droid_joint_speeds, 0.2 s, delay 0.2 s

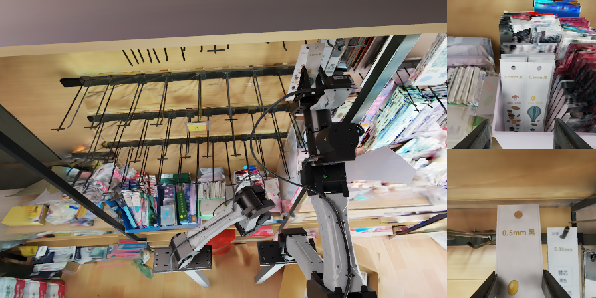R joints 0 51 70 9 -1 0, 278 -189 1070, 88 2 47, 2 -100 0, 33. L joints -63 167 61 55 -52 -47, 291 -81 285, 88 3 -48, 5 -100 3, 46. Camera -159 31 1420, 56 -1 -83, -6 -100 -2

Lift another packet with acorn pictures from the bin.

[0.00, 0.00, 0.00, 0.00, 0.00, 0.00, 0.72, 0.24, 0.06, 0.21, -0.07, 0.19, 0.16, 0.54]
